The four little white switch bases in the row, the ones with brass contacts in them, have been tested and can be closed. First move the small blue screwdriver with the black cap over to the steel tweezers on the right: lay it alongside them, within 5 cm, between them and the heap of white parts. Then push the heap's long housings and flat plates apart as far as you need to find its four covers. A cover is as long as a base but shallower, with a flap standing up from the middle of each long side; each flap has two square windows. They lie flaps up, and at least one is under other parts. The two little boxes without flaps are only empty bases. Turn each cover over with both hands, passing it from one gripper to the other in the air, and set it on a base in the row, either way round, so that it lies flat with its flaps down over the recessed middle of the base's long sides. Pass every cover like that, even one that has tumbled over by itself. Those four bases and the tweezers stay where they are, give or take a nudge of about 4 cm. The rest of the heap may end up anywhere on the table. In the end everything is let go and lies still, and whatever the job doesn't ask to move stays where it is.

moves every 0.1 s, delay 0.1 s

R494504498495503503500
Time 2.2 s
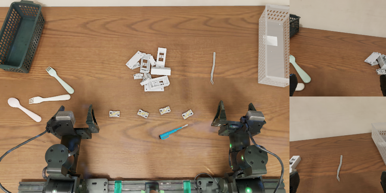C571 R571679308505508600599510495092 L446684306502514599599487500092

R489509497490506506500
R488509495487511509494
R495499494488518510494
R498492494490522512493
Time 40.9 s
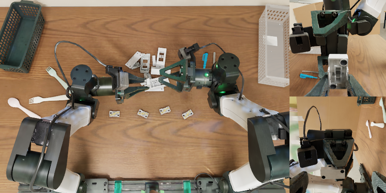C571 R510669325400501504502600510072 L502670319600500506506510401021

L500502499
hold
hold
hold
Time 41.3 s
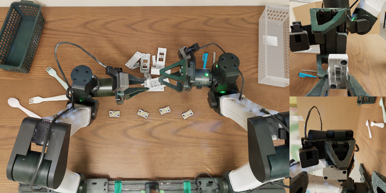C571 R510669326400501503502600510072 L502671319600500506506510401021

R493499495500497500500
R487498490500495500500
R483497487500494501500
R485497488500495501500
R489498491499496501500
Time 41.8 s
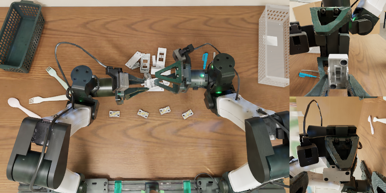C571 R506668323400501498501600510072 L502671319600500506506510401021

R492500493499497500500
R493500494
R493500493500497500500
R493499493
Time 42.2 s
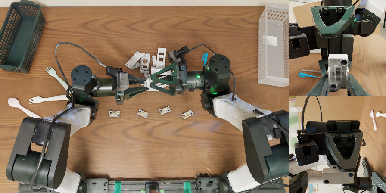C571 R503668321400501495500600508072 L502671319600500506506510401021

R493499493501497500500
R494499494
R497499496
R499498498
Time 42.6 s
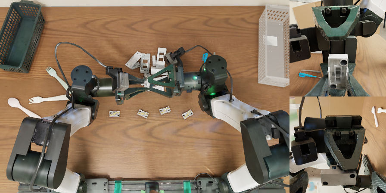C571 R501669319400501492500600508072 L502671319600500506506510401021

R499498499
R499498499
R499498499
R500498499
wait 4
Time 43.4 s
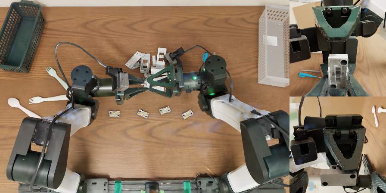C571 R501669319400501492500600508072 L502671319600500506506510401021

hold
hold
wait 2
R500499499500500500460
R500499499500500500460
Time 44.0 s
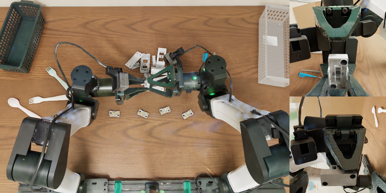C571 R501669319400501492500600509061 L502671319600500506506510401021

R500499499500500500481
hold
hold
hold
R500499500500500500506
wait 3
L500499500500500500536
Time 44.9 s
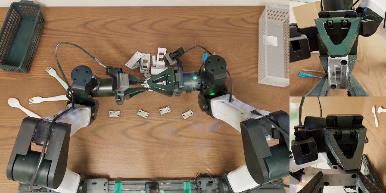C571 R501669318400501492500600508036 L502671319600500506506510401021

L500499500500500500536
L500499500500500500519
hold
hold
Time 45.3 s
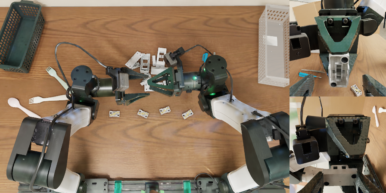C571 R501668318400501492500600509036 L502671319600500506506510401055

hold
R504502504500502500500 L493499506500497500500
R508502508500503500500 L486499511500495500500
R510509507498511497500 L478502518499491502500
R511517505496517494500 L471504525498487504500
R513523503497522490500 L477502524500486507500
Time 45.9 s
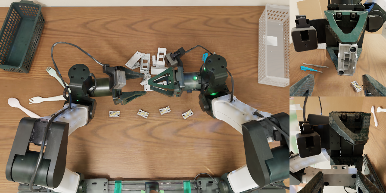C571 R502669319400502492501600507036 L499673321600502510510504401055

R514527505499523487500 L485496523505487509500
R514529506501522483500 L492494525508488512492
R514530507502521480500 L494496528507488515492
R513530506503517477500 L495500529506487517491
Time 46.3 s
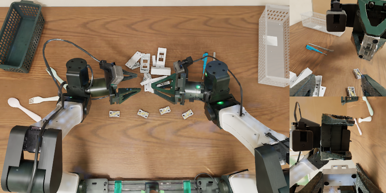C571 R506675318402517513517598495036 L494680325597516521523486404050

R512531505503514476500 L496500530506488518495
R512529506504510474500 L498501529504488518493
R512522510506508474500 L499502529503489519495
R511516512508504474500 L498505529500488519493
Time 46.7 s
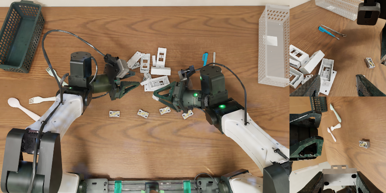C571 R509685316411540521538591486036 L493685330590533528535484408041

R511515512507502474500 L498507530499488519495
R511516510506499474500 L497512530496488518493
R511518510505497474500 L497515529494488518495
R511522510503495473500 L497515528493487518493
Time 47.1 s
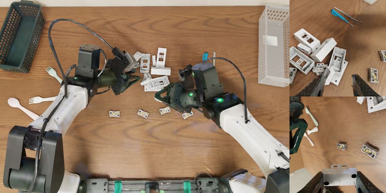C571 R512690315426564522563577487036 L493689336577554533549484414032

R512525509502494473500 L497513528493487518495
R511524508502492474500 L497513529493486518493
R511523507502491474500 L496513530493486518495
R511522507501490475500 L496514529493486518493
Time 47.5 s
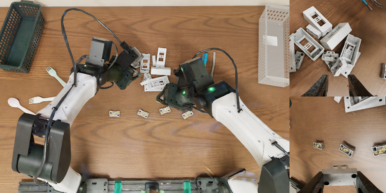C571 R514696315444582515582557492036 L493696341562572532561483422023

R512522507501489475500 L496514528493486517495
R512522507500488475500 L497514528492486517493
R511522506500487475500 L497514528492486517495
R511521507499486476500 L497513528493486517494
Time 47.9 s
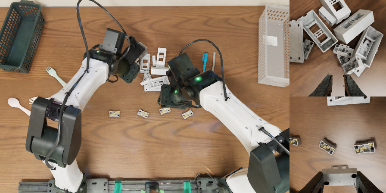C571 R516700314461592507592539501036 L493701345545585528571485431016

R512521506499485477500 L497513527493486517500
R512523507499485477500 L497514527493487517500
R512524505498484477500 L497514528493487517500
R511533505498485480500 L497515527493487517490
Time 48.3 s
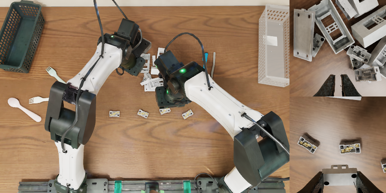C571 R518704314482598499597518515036 L492707351526595519581490442010

R511541505498487482500 L498515527493487517490
R510533504499492487500 L498514521497490512500
R508521504500496491500 L499513516501494508500
R506510504501498495500 L497514508500497505500
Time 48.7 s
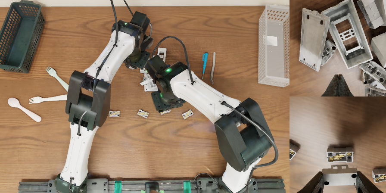C571 R520713314500600495596502530036 L492713356508599509588497453000

R505509503500499496500 L498516505499498504500
R504509502500500497500 L499518503498499503500
R504509502500500497500 L499517503498500503500
R503508501 L500510504
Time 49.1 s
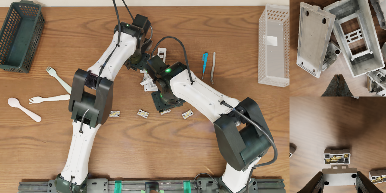C571 R520714315502600496595500531036 L492718356505600506589498455000

R503507500 L501504505
R502504500 L505503517504500501500
R501502499 L508504528507500500500
L507507531507499499500
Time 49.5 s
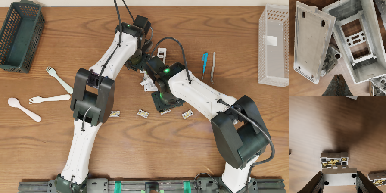C571 R521716315504600496595498531036 L492719358504600506589499455000

L504509528506499500500
L497508527505498500500
L491510526505497500500
L485508521504495500500
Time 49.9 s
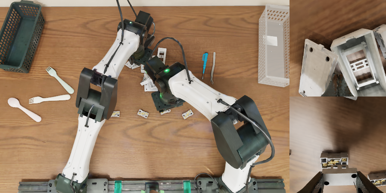C571 R521716315504600496595498531036 L495721364506599510589499455000

L478506521503494500500
L472507520502493501500
L470508518501493501500
L470508514501493502500
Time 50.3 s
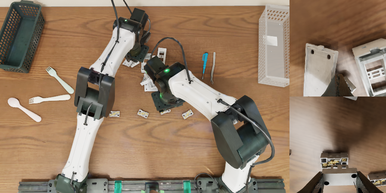C571 R521716315504600496595498531036 L491721368507599513591499459000

L469509512500494502500
L469508511500494503500
L470508509500494502500
L478504508501496502500
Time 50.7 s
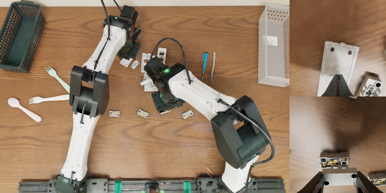C571 R521716315504600496595498531036 L484721371506599513593499464000

L486499507502497502500
L492485508505498501500
L495470510508499500500
L495466511508499500500
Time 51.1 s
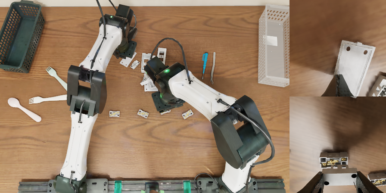C571 R521716315504600495595498531036 L480721372505599513594499467000

L498465506508506500514
L501466500507514500508
L503468494506520501507
L506472492506524501500
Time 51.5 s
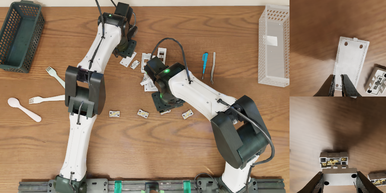C571 R521716315504600495595498531036 L480717371506599515592500462009

L507475492505526500507
L510477490504527500506
L513477489504528499509
L514476487504528499506
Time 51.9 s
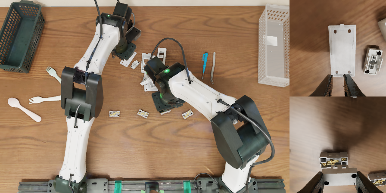C571 R521716315504600495595498531036 L480714368507599514582502442017

L515475487504529499508
L514475487504529499506
L514478487503529499509
L514481487503528499506
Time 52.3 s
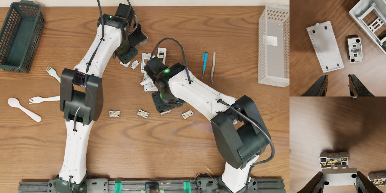C571 R521716315504600495595498531036 L483711364510599512564503423027

L514489495503523499507
L512493501503517499505
L511496505503512498500
L510498508503509498500
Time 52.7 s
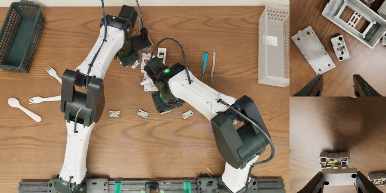C571 R521716315504600495595498531036 L486710361511599510548503412035

L510501509502508498500
L510505509501507498500
L510509507501507499500
L510509507501507499500
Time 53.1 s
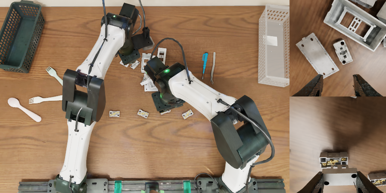C571 R521716315504600495595498531036 L487710363512599511543504410035

L509505505501506499500
L508503505501504498500
L507501505501503498500
L506501505501503498500
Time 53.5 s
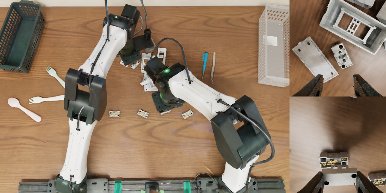C571 R521716315504600495595498531036 L488712363512599510541504409035

L506501505501503498500
L506501504501503498500
L505501503
L504501502
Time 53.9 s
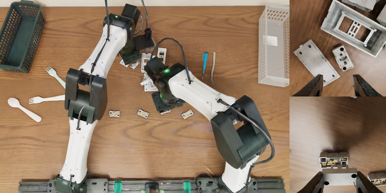C571 R521716315504600495595498531036 L488712364513599510539504408035

L502500501
hold
hold
hold
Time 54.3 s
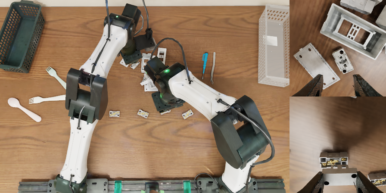C571 R521716315504600495595498531036 L489712364514598510538504408035

R498503500 L501501501499493501500
R497506499 L502501501498486502500
R495509497 L502502502497479503500
R495511496500500500500 L500504501497476504500
R497510497 L498504503498474505500
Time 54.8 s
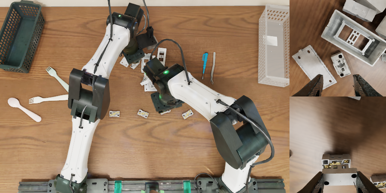C571 R520717315503600497595498531036 L491712364514599509547502412035

R499507497 L496503503498473506500
R500505498 L495503503499472507500
R500505499 L495503503500472507500
R500505499 L494502503501479506500
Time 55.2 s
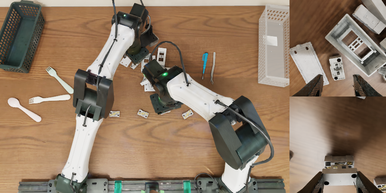C571 R519718315503600497595498531036 L492713364509599508566501425035

R500505499 L494501503501486504500
R500505499 L492507501500492504500
R501505499 L492513500498495505500
R501504499 L491517498497496505500
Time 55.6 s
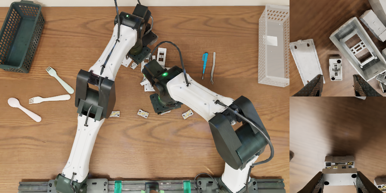C571 R519718315503600497595498531036 L493714364506599509574501433035

R501504499 L491519498497496505500
R500502499 L492514498498497505500
L491512498498497505500
L492512498498497505500
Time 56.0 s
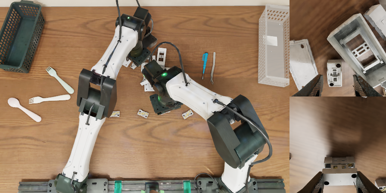C571 R519719314503600496595498531036 L492718364505600506575500434035

L492515498498497505500
L492517498497497505500
L491517497497498505500
L491517497497498505500
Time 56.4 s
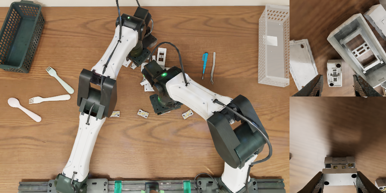C571 R519719314503600496595498531036 L492718364504600506575500434035

L491517496497498505500
L491517496497498505500
L491517496497498505500
L491517496497498505500
L491517496497498505500
L491517496497498505500
R501502499 L491517496497498505500
R502505499499501499500 L491517496497498505500
R502507498498500498500 L491517496497498505500
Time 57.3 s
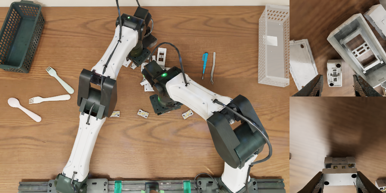C571 R519719314503600496595498531036 L492718364504600505575500434035

R502507498 L491517496497498505500
R501504499 L491517496497498505500
L491517496497498505500
L491517496497498505500
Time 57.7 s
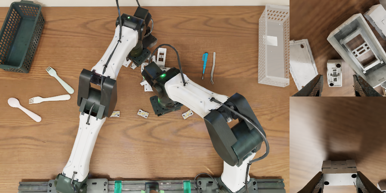C571 R520721313505600494595497531036 L492718364504600505575500434035

L491517496497498505500
L491517496497498505500
L491517496497498505500
L491517496497498505500
L491517496497498505500
L489506494498497504500
L486495491499497504500
L486495491499497504500
L486496492498497504500
L489500494498498504500
L491504495498498504500
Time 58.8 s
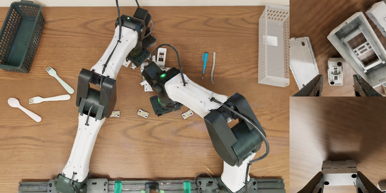C571 R520721313505600494595497531036 L492718363504600506576501435035

L491507495497498504500
L491506495497498504500
L491509496497498504500
L492512496497498503500
L493515497497498503500
L493517497496498503500
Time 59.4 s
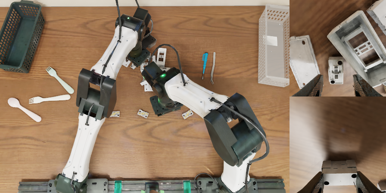C571 R520721313505600494595497531036 L491718363503600506576502435035

L493517496496498503500
L493517497497498503500
L493517495496498503500
L492517495496498503500
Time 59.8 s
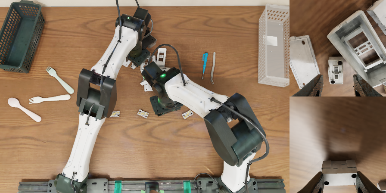C571 R520721313505600494595497531036 L491718363503600505576502435035

L493517495496498503500
L493517495496498503500
L493517495496498503500
L493517495496498503500
L492503495498498503500
L491490494500498502500
L491490495
L491491494
L492491496
L492491496
L492491496
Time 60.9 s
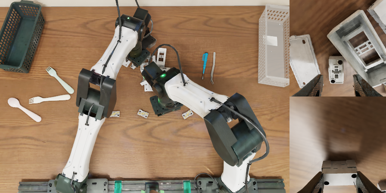C571 R520721313505600494595497531036 L491718363502600506576502435035

L492491496
L494490498
L498485503503499500500
L499485504504499499500
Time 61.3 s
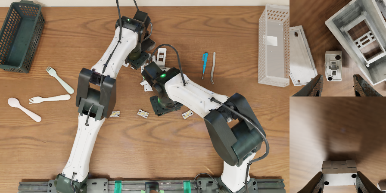C571 R520721313505600494595497531036 L490719361501600503576501435035

L500488504503499499500
L500493502
hold
L500502502
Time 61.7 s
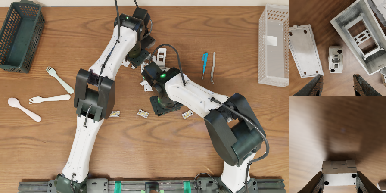C571 R520721313505600494595497531036 L490715361501600505576503436035

L500502502
L500502502
L500502501
L500502502
L500502502
L500502501
L500502501
L499503500
L499503500
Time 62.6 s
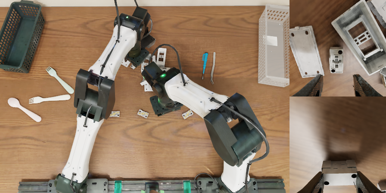C571 R520721313505600494595497531036 L490715362501600506577503436035

L499504500
L499504500
L499504499
L497506500
L494508501498499501500
L495513499497499501500
L497517500497500501500
L499518498497501501500
L500514498
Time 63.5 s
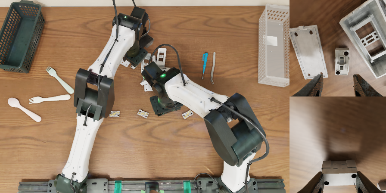C571 R520721313505600494595497531036 L489717362501600505577502437035

L501512498498501501500
L501512499
L501515499498501501500
L501515499
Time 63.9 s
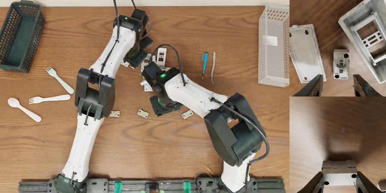C571 R520721313505600494595497531036 L488719362500600503577502437035

L502512500498501501500
L502509500
L502507500
L501506497
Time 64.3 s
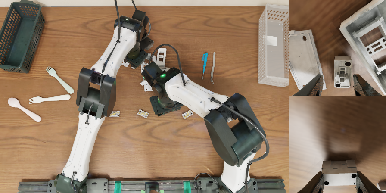C571 R520721313505600494595497531036 L489721363500600503577502437035

L501505498
L501505498
L501504498
L501503497
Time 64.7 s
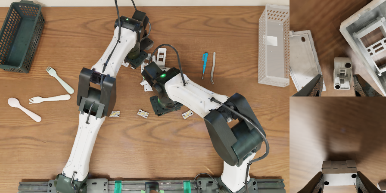C571 R520721313505600494595497531036 L489722363500600502577502437035

L501501498
L500502498
L500502499
L500501499
L500502499
L499501499
hold
L499501499
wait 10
L500501499500500500478
L500501499500500500478
